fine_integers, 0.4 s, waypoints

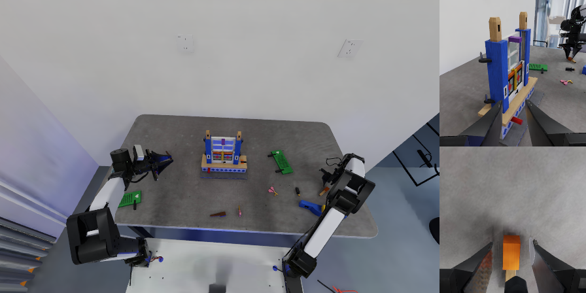R 367 -559 20, -1 0 -100, -77 -64 0, 33. L 342 229 243, 49 -86 -14, -87 -49 1, 22. Camera -105 -5 890, 64 3 -77, 5 -100 1
36696,-55939,2016,28411,-13379,-132,3321,34244,22914,24332,17102,-9854,14699,2222

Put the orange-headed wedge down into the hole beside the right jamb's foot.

36710,-55954,1937,28390,-13419,-108,0,34243,22914,24337,17129,-9850,14699,2320
